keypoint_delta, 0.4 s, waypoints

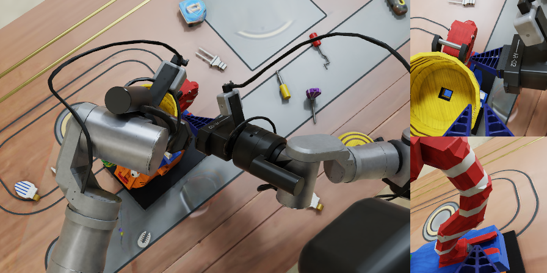R -40 1101 440, -75 35 56, 66 47 59, 0. L -63 946 366, 22 87 45, 90 1 -45, 15. Camera 1201, 0 94 34, 100 0 0

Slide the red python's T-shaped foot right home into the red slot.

R501498502500498502500498502 L496482491495501503503501499
